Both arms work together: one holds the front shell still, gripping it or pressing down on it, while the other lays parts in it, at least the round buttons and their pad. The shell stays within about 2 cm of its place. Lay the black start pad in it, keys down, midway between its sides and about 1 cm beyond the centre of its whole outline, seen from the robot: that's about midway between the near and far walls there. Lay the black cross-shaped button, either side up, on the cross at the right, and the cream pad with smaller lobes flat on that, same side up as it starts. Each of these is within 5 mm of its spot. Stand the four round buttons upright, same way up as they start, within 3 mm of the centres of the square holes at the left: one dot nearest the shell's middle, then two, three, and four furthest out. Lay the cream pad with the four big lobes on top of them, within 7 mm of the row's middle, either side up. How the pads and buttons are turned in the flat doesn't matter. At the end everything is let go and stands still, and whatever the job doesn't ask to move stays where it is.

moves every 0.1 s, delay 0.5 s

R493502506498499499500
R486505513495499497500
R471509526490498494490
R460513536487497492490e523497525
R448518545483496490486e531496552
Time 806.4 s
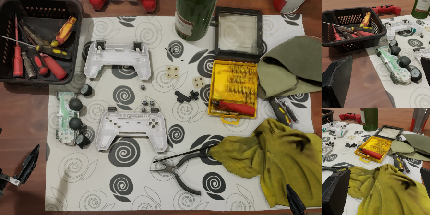C578 R567668252462527588592501539080e555676186 L431674270538529588592496462080e441683202

R441522548479495490490
R438526547477495490486
R440533543473496489490
R435533540471494491486
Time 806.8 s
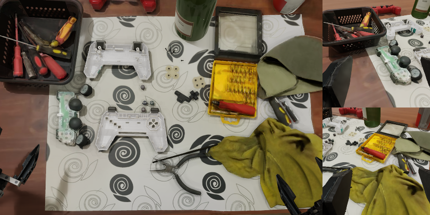C578 R561670259462535586591501540074e558676191 L431674270538529588592496462080e441683202

R431529544472493490490
R444537537475495489489
R459544531480497489493e467475542
R482538522490500492500e486484519
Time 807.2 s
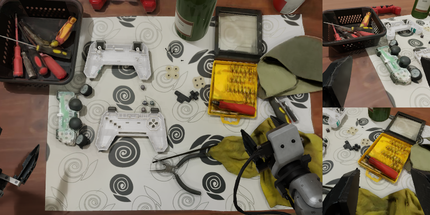C578 R546674277465552578590495543058e568673212 L431674270538529588592496462080e441683202

R495530514497501496500
R499515506
R498499507503500500500
R498492507503500501500
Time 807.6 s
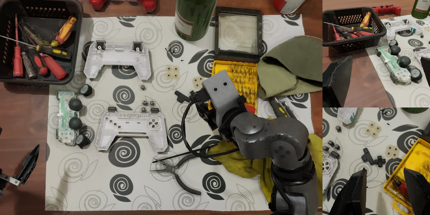C578 R521685294466578553585502552040e560662242 L431674270538529588592496462080e441683202

R498491507503500501500
R497490507504500501500
R498490507504500501500
R498491506503500501500
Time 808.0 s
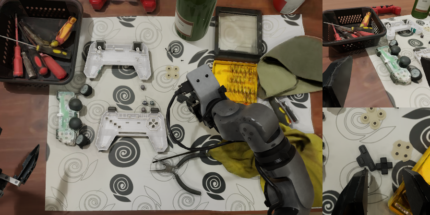C578 R519697297471584546586501551038e557660246 L431674270538529588592496462080e441683202

R498492504
R499495502
hold
hold
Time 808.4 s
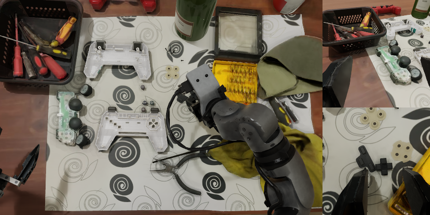C578 R519697297471584546586501551038e557660246 L431674270538529588592496462080e441683202

hold
hold
R500508500500498500500
R499517500500495500500
